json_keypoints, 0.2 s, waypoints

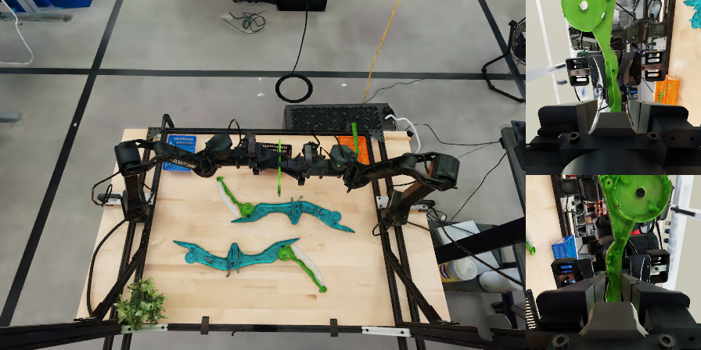R 106 -47 215, 2 100 0, 4 0 100, 16. L 139 -34 216, 0 -100 6, 4 -6 -100, 39. Camera -299 12 1035, 42 0 -91, 1 -100 1
{"right": {"points": [103.5, -166.7, 215.5, 105.3, -46.8, 197.3, 106.7, -46.7, 232.8]}, "left": {"points": [139.1, 85.8, 208.2, 139.8, -35.8, 185.9, 137.4, -32.1, 245.2]}}

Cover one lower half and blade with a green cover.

{"right": {"points": [103.5, -166.7, 215.6, 105.6, -46.8, 205.0, 106.3, -46.7, 225.0]}, "left": {"points": [139.1, 83.7, 208.5, 138.9, -36.6, 205.9, 138.1, -35.4, 225.9]}}
